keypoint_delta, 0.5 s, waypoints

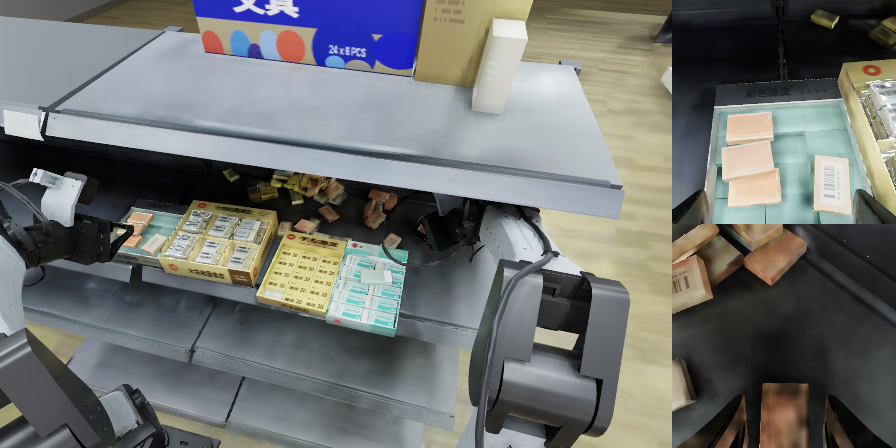R 182 535 509, -34 70 63, 87 -1 49, 41. L -393 461 439, 23 54 81, 96 0 -27, 70. Camera 557, 0 72 69, 100 0 0

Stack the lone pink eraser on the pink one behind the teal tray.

R499510504506504500499505494 L500500500505500499496500501
